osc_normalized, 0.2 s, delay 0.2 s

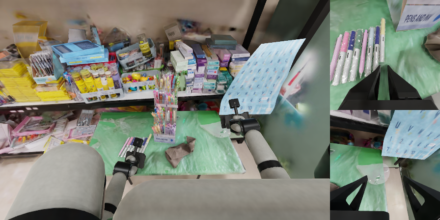R 590 -290 169, 74 -15 -65, 0 -98 22, 89. L 450 210 19, 61 -20 -77, -29 -96 2, 17. Base. Camera 62 61 781, 70 2 -71, 0 -100 -2

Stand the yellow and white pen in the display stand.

[0.000, 0.000, 0.000, 0.000, 0.000, 0.000, -0.99, 0.001, 0.000, -0.015, 0.000, 0.000, 0.000, 0.62, 0.000, 0.000, 0.000]
